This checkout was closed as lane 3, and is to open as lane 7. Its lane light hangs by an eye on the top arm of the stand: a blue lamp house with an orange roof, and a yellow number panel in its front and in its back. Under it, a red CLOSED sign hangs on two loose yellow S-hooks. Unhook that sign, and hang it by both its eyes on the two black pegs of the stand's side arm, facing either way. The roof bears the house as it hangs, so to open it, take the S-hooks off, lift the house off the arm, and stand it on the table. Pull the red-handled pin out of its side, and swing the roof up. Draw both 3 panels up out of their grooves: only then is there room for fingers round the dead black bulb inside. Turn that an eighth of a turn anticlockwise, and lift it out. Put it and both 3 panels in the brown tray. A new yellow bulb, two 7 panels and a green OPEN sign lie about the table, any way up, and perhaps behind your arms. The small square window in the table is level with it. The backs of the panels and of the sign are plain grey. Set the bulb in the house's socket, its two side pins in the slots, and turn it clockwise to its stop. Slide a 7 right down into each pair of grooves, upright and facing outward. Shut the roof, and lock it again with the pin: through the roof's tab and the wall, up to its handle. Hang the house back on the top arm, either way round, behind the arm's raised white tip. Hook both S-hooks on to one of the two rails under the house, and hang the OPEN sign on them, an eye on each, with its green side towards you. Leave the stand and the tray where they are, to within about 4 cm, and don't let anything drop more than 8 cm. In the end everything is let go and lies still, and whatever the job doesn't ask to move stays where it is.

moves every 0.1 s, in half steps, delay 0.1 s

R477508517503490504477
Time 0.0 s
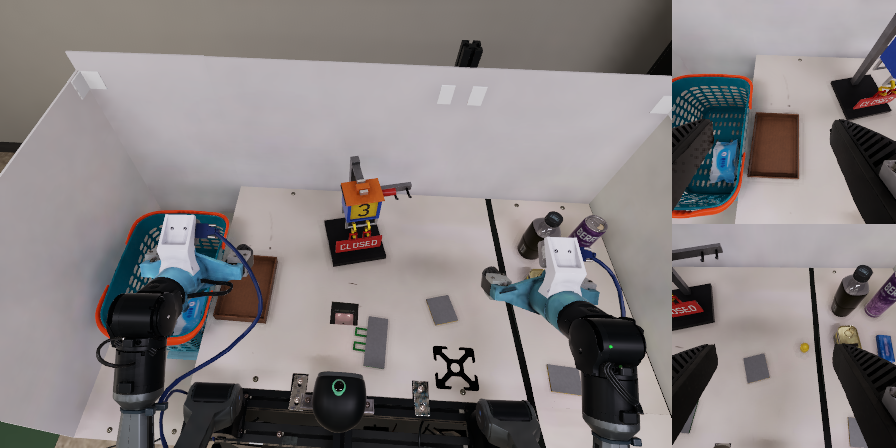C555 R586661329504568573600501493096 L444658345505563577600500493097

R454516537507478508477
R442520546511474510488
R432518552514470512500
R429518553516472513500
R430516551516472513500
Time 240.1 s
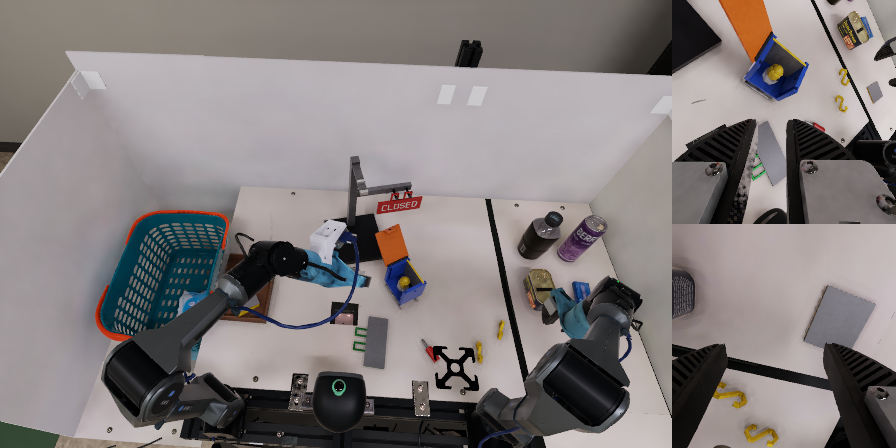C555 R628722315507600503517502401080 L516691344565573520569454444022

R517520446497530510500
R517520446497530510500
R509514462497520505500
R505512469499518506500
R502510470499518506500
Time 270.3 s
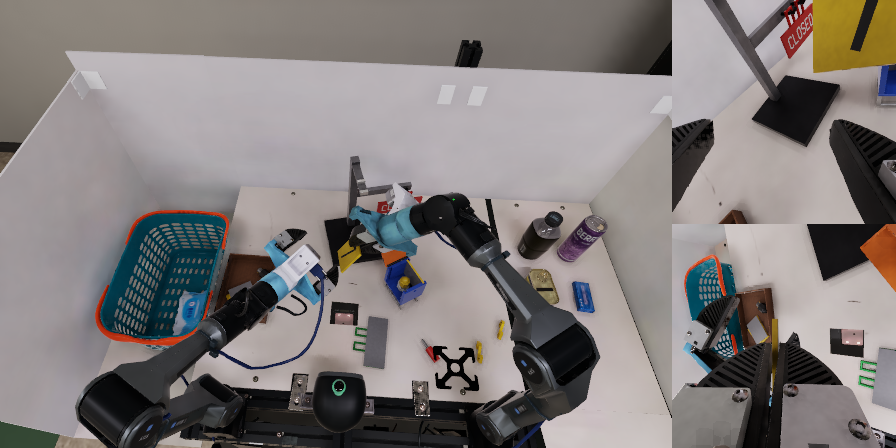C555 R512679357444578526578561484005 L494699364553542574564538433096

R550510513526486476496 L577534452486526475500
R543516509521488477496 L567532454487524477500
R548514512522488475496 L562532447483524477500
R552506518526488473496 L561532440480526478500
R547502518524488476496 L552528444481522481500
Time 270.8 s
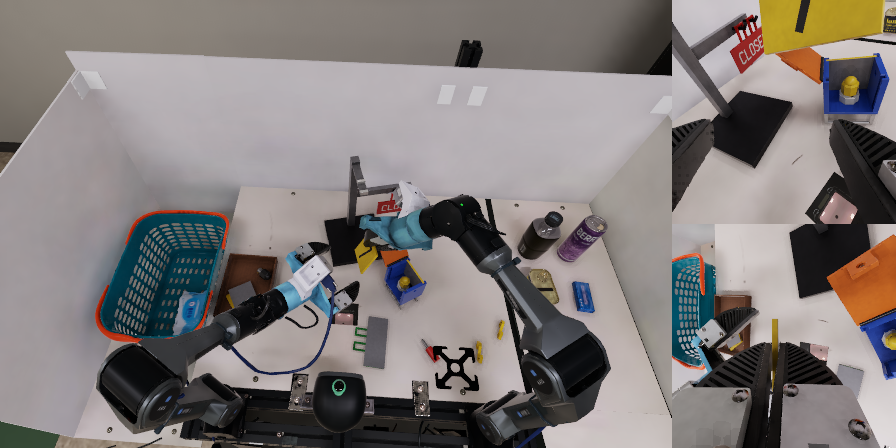C555 R521679357453582531587550500005 L507704357569538562558522421096

R545514513525486475496 L550528436478524482500
R544530507524484472496 L551530429476524481500
R533530506519486476496 L542526438479522484500
R531534505521482473496 L524516458485514490500
R531538501525478470496 L511508479491506495500
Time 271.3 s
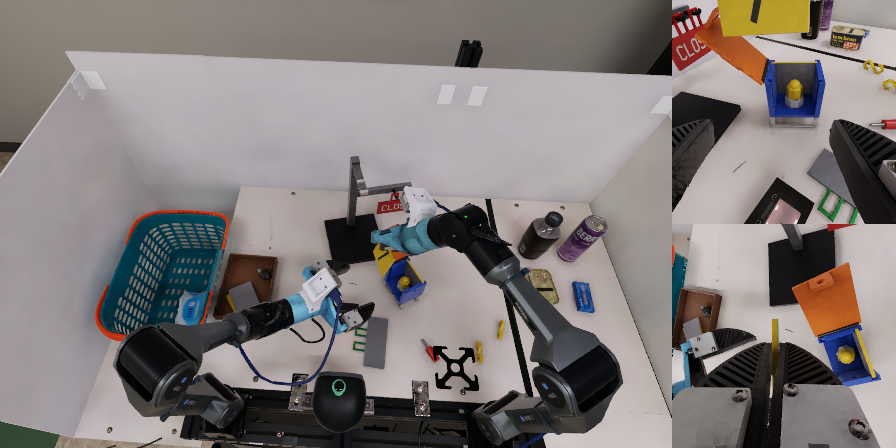C555 R530683358463585538593534514005 L516709346581536546547506412096

R534542495527472467496 L505508487495502497500
R534542495525472466496 L504508488
R522526500519478476496 L503508490
R517522502517480480496 L500508491
R514520503516482482496 L501506494
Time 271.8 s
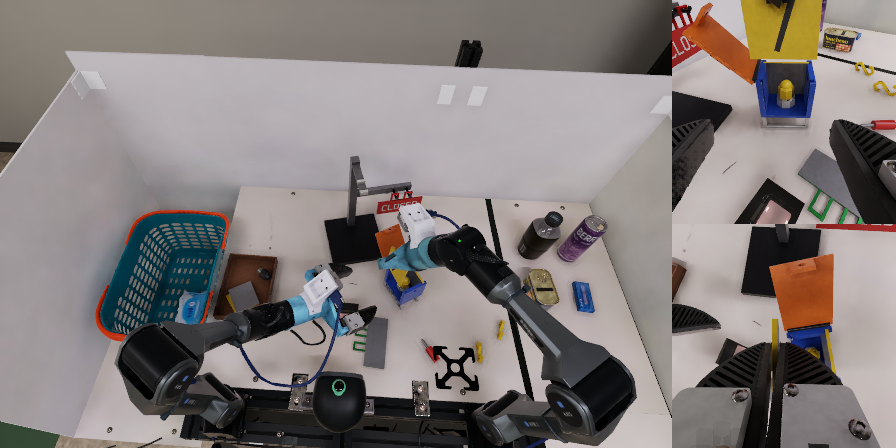C555 R536691355473587542594513532005 L517709345582536544546503411096

R514522503516482483496 L500504496
R509516505514486487496
R505514507511490492496
R501512507509494496496
R501514507506496497496
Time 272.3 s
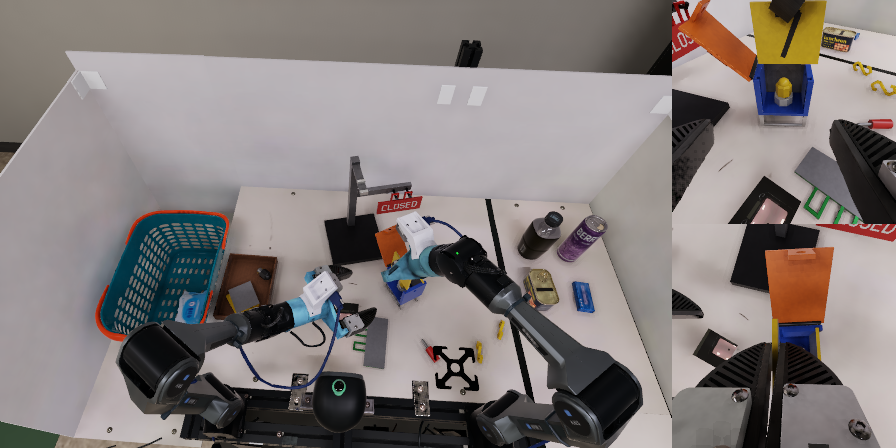C555 R539695354477586545591504540005 L517710344583536544546502411096

R500516509506496497496
R498516508506496497496
R498512508505496498496
R498508508505496498496
R498504508
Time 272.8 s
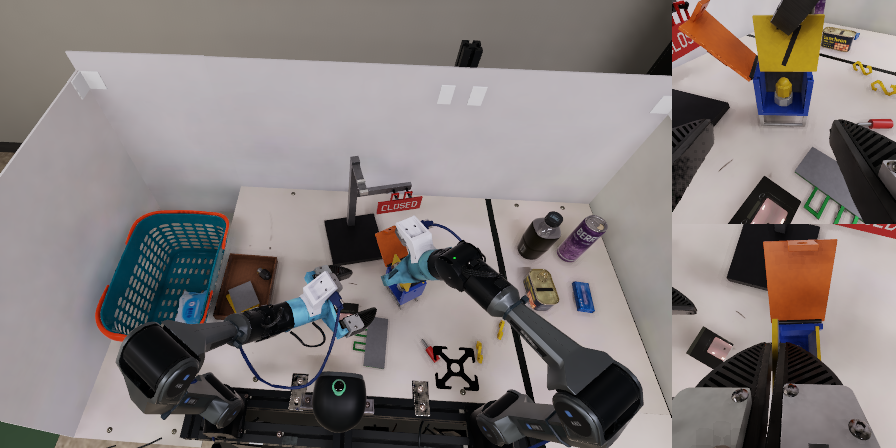C555 R539698354477586546591502541005 L517710344583536544546502411096

R498502508
R498502508
R498502508
R499502506
hold
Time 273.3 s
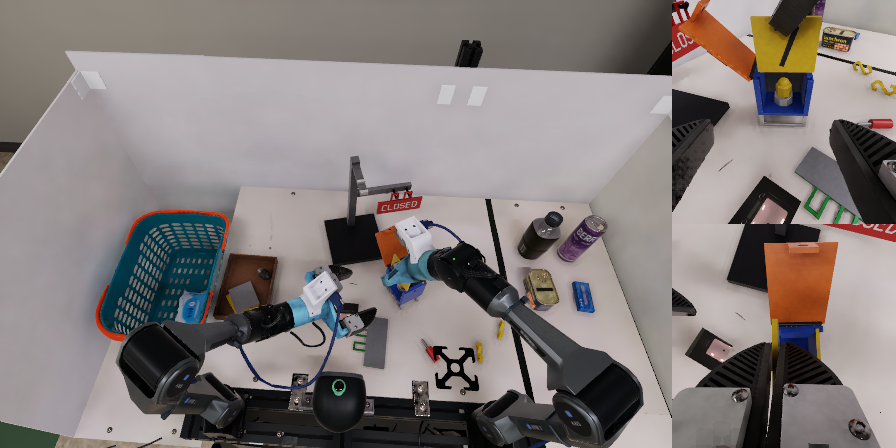C555 R539698355477585547591501542005 L517710344583536544546502411096

hold
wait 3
R500506500
R499512502
R499510502
R499514502
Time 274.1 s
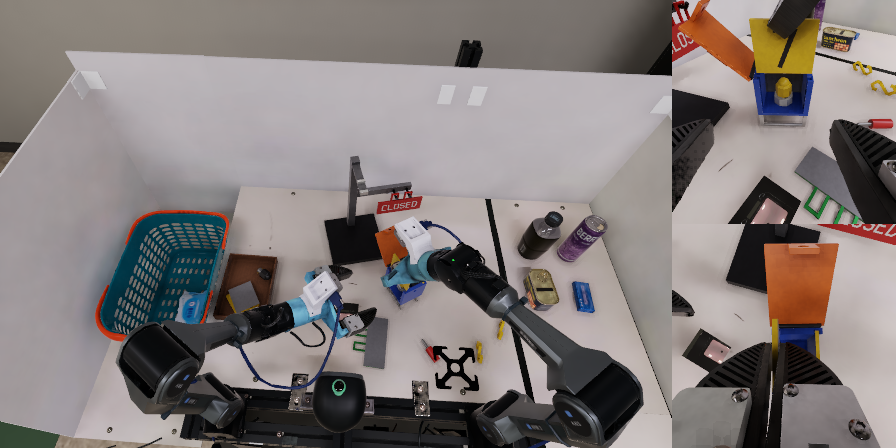C555 R539699355477585547590501543005 L517710344583536544546502411096

R499516502
R499518502
R499520502
R499514502
R499508502
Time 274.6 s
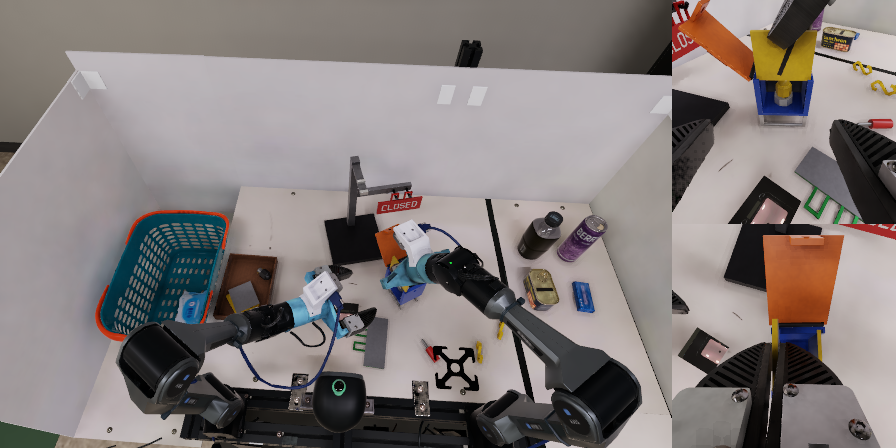C555 R539702355477585547590500543005 L517710344583536544546502411096

hold
hold
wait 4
R500516500
R500532500
R500542500
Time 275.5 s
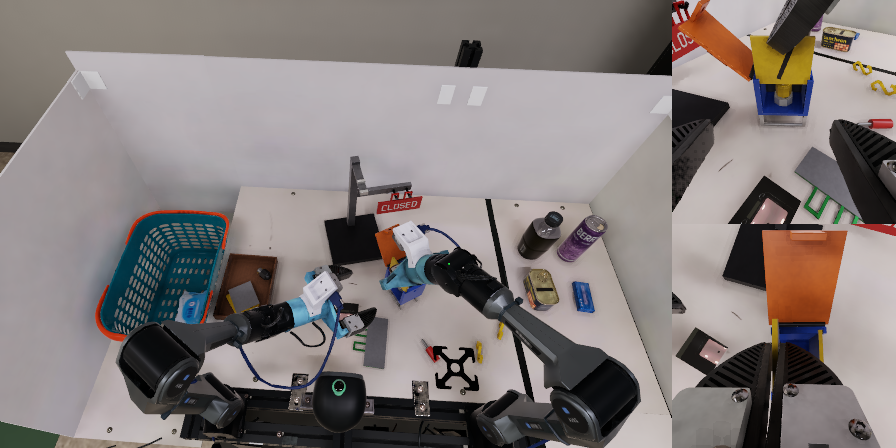C555 R539704355477585547590500543005 L517710344583536544546502411096

R500542500
R499530502
R499524502502500501496
R499520502
R500520500
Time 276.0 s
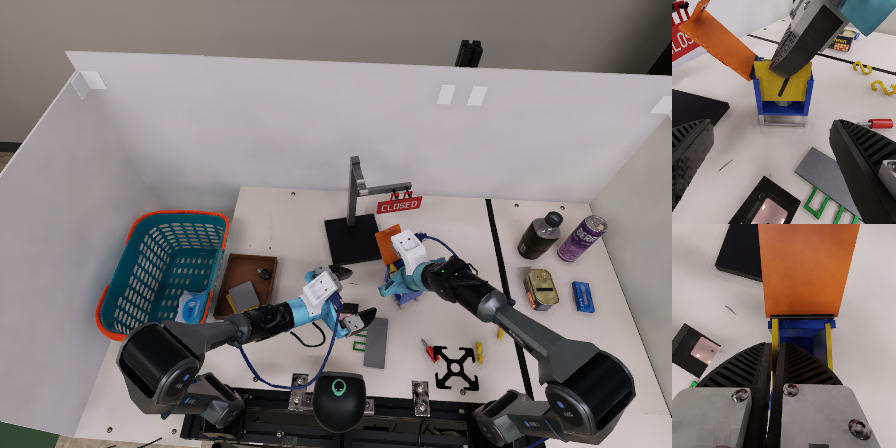C555 R539711355477585547590500543005 L517710344583536544546502411096

R500518500
R500518500
R500518500
R500516500
R500510500
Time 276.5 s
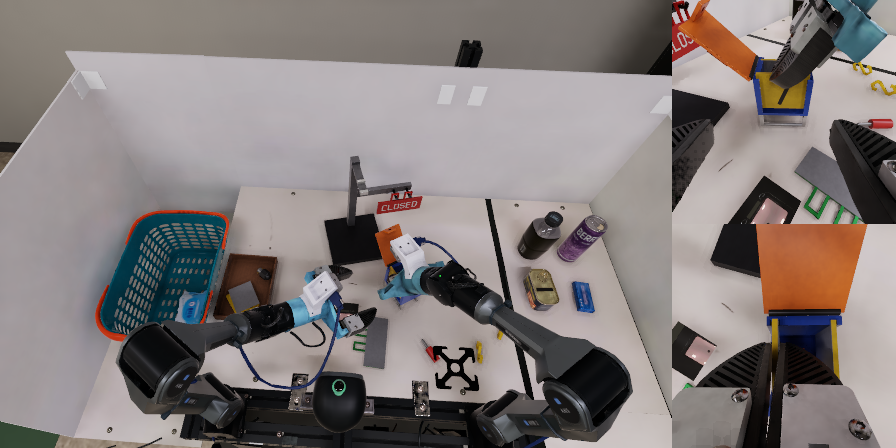C555 R539715355477585548590500543005 L517710344583536544546502411096

R500504500
hold
hold
R500500500502500501514
R500500500502500501511
R500500500500500500507
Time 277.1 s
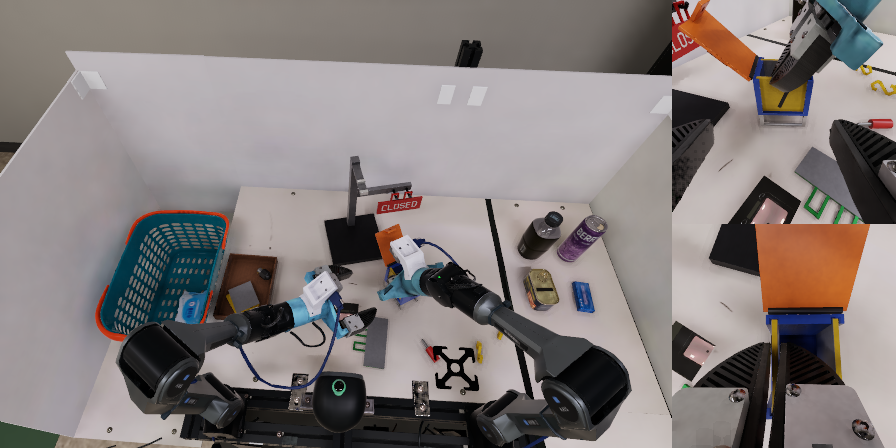C555 R539716355477585548590500543011 L517710344583536544546502411096

hold
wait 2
R504478493
R507456488
R515446492502504501500 L513492527502500496500
R522446500504508505500 L523484555503500495500
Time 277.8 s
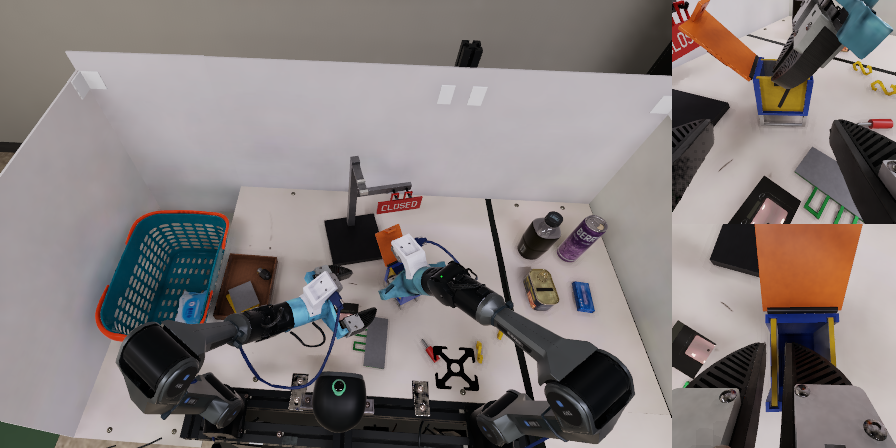C555 R540713355477585548591500543015 L517710344583536543546502411096

R531452505504510505500 L531476575505500491500
R527466505503510504500 L524476562506500492500
R541464512507514504500 L523482560505500491500
R558458519511520506500 L526486566504500493500
R565456523510522507500 L527484569504500493500
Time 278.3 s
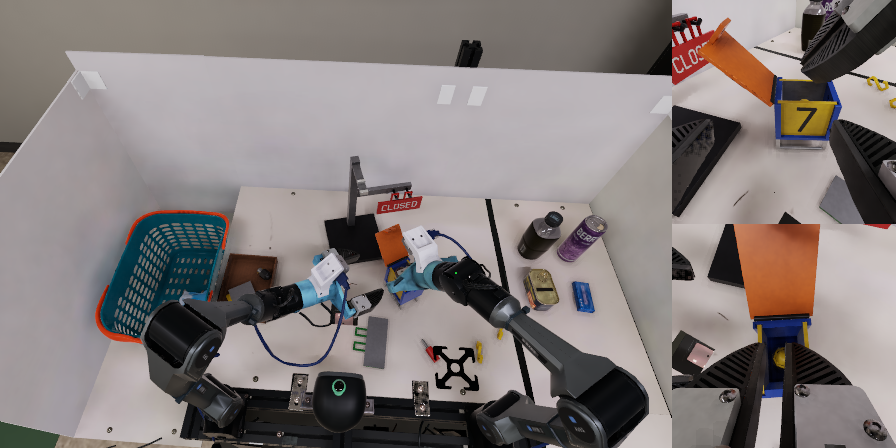C555 R545705356479582553593500537015 L523708356584531544546502411096

R571454519512524507500 L530486559504500493500
R573452516512526507500 L537488546
R569454514512524507500 L535492537
R574454510512524507500 L539488525
R578454507513526505500 L537488520
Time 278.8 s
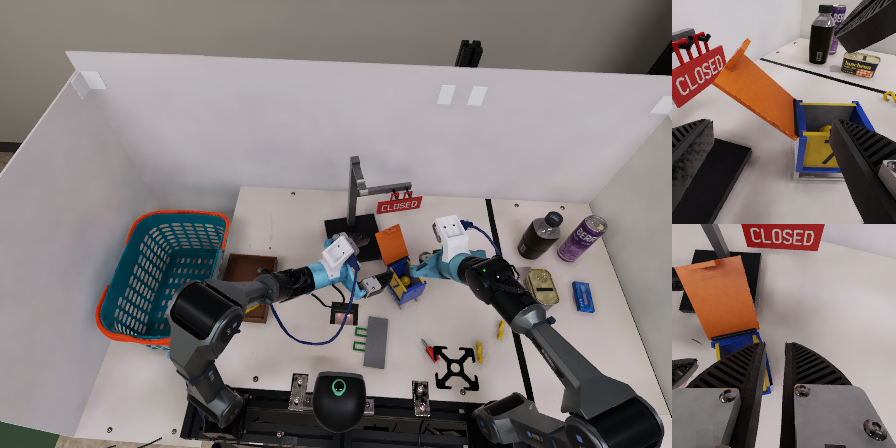C555 R558696360485576563598501522015 L529707366585528544545502411096

R571456503512524504500 L533490515
R545472501507516504500 L526480498
R523484499504508502500 L522470480
R512490499 L520462470
R507492499 L519450467
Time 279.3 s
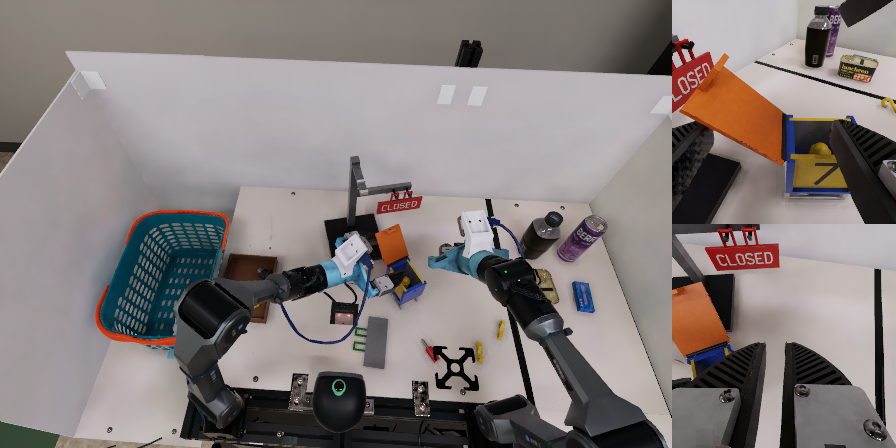C555 R567691361491572569599503511015 L536705365585529544545502411096

R507494499 L519454465
R505494498 L520460458
R504494500 L522468455
R503496499 L521478452
L521488452
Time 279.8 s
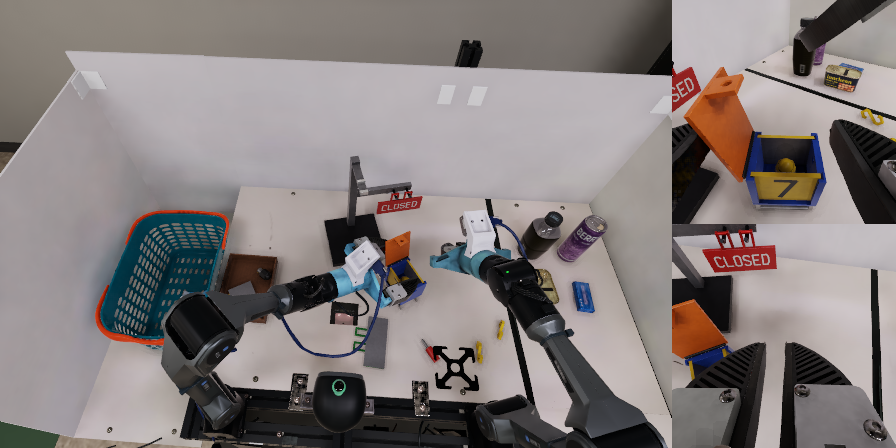C555 R568690361491572569599502510015 L541699356585528544546501411096

L518496453
L517506455
L517512455
L517518459
L517524464
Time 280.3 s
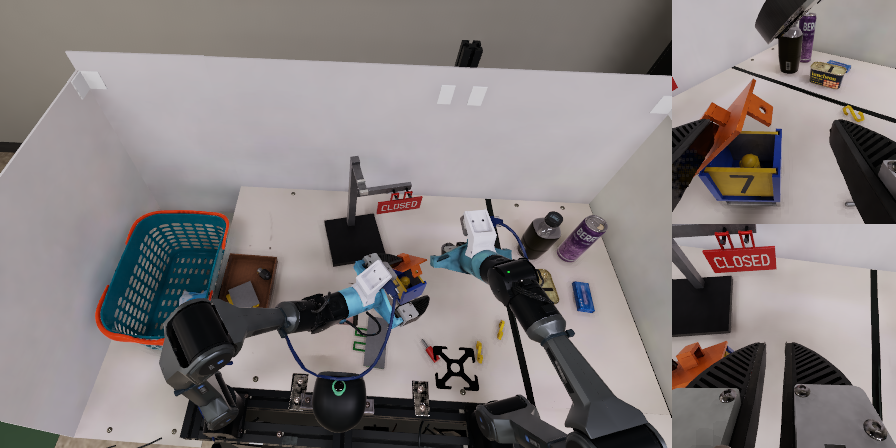C555 R568690361491572569599503510015 L546701346585529544546502411096

L516536470
L514542473
L486522475
L457498475
L432492491503500499500
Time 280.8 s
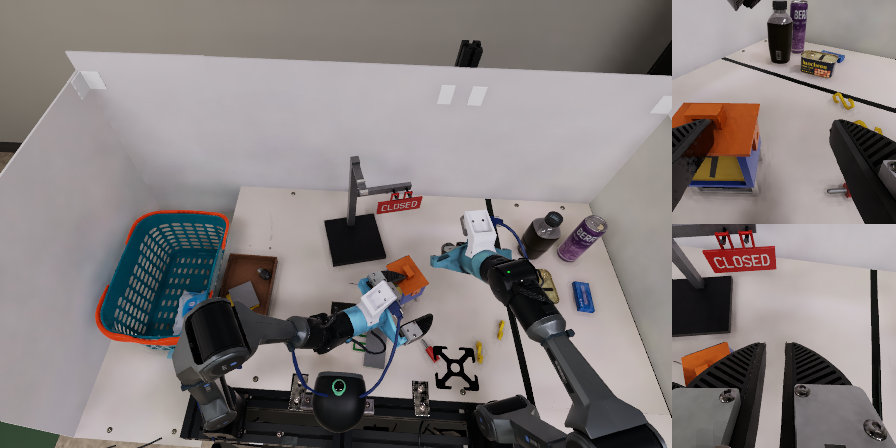C555 R568690361491572569599503510015 L547709339585530544546503411096

L424490507503502499500
L442490515
L462512525502502501500
L476532533
L482540538502500501500
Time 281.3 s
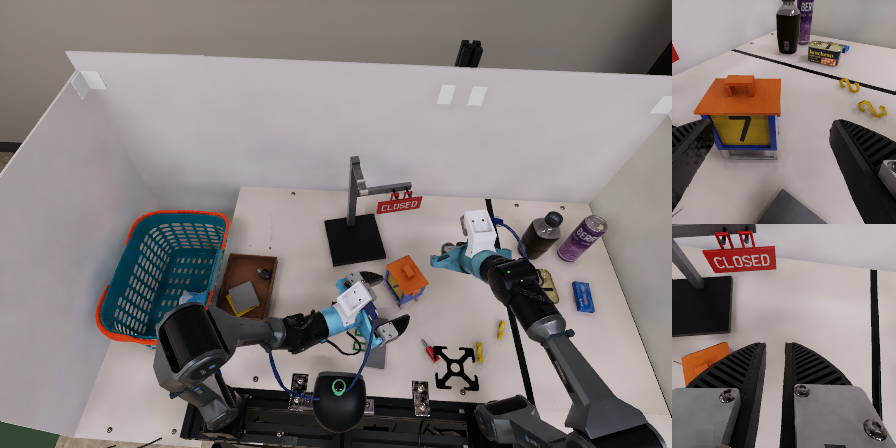C555 R569690361491572569599503510015 L535710340584530545546504411096

L485546533
L490542527497502501500
L493534521
L494528515
L498520512498500499500
